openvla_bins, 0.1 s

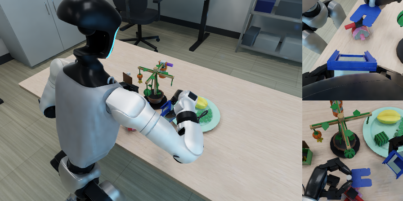R 70 44 779, -69 56 46, 10 -55 83, 47, tips -36 55 135, -38 110 127, -59 42 53. L -68 -7 815, 80 38 -47, 60 -54 59, 12, tips 23 74 117, 24 95 119, 54 44 49. Camera 694, 0 -73 -68

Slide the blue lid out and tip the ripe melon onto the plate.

123 127 125 133 124 141 0 128 128 128 128 128 128 128 128 128 128 128 128 128 128 128 0 128 128 128 128 128 128 128 128 128
